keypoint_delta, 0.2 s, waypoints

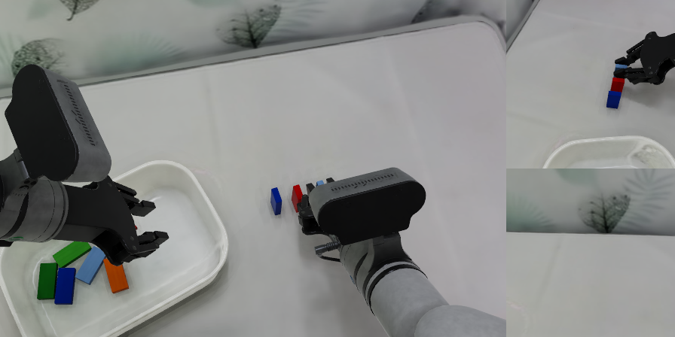R 84 708 302, -22 64 74, 96 0 29, 18. L -108 617 227, 49 85 22, 43 -1 -90, 30. Camera 747, 0 91 42, 100 0 0

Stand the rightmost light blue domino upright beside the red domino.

R499499499494501497503501500 L500500500
